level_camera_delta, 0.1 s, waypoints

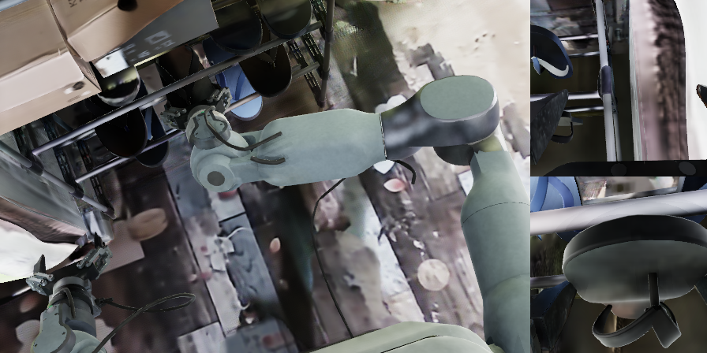R -148 1034 415, -28 69 66, -92 0 -39, 91. L -359 1018 113, -29 70 65, -91 0 -41, 101. Camera 1339, 0 97 23, 100 0 0

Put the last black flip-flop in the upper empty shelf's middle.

R499500499500500500511 L500500500500500500501
